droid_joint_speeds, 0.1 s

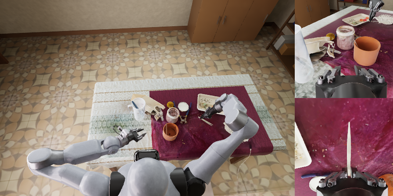R joints -104 -50 18 76 -92 -10 56, 473 -445 98, 9 37 -92, -89 44 9, 8. L joints -33 -21 83 -140 -85 20 -21, 368 2 148, 47 -67 -57, -82 -57 0, 35. Camera -97 5 1281, 55 -3 -83, -7 -100 0

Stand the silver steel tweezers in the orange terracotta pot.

[0.29, 0.63, 0.08, 0.01, 0.12, -0.70, 0.64, 1.00, 0.00, 0.00, 0.00, 0.00, 0.00, 0.00, 0.00, 0.60]
